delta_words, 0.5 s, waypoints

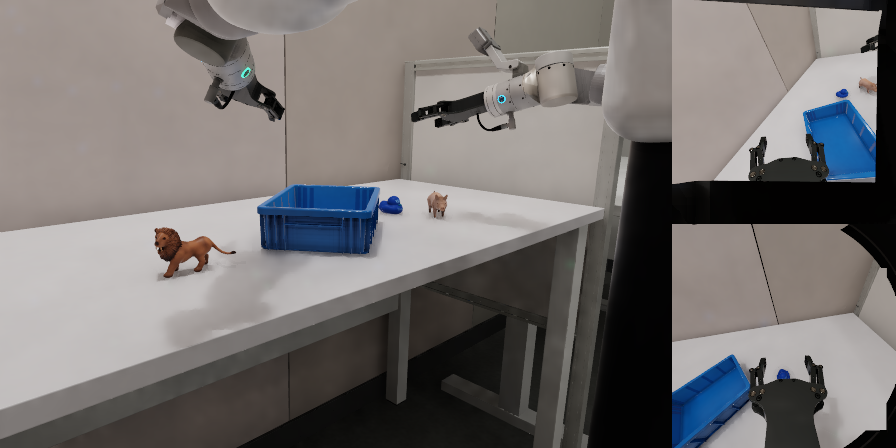R 186 23 1028, -69 28 67, 72 15 68, 72. L -132 -2 785, -2 32 95, 93 35 -9, 72. Camera 219, 0 23 97, 100 -1 0

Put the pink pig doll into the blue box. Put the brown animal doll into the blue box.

R right 40 down 58 near 3 tipnear 29 cw 19 tipright 5 L left 54 down 73 near 109 tipnear 30 cw 16 tipleft 8
